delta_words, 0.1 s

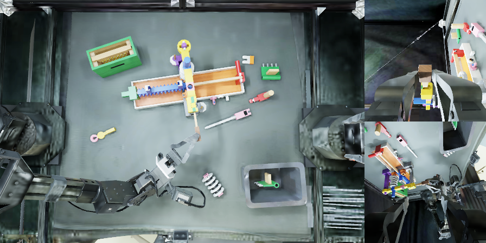R 294 387 -3, -68 73 0, -13 -12 -98, 53. L 31 563 0, 78 0 62, 0 100 0, 17. Camera 717, 0 100 7, 100 0 0

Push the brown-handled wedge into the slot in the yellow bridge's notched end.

R tipaway 0 open 1 L right 1 down 3 away 1 tipnear 1 tipleft 1 close 17
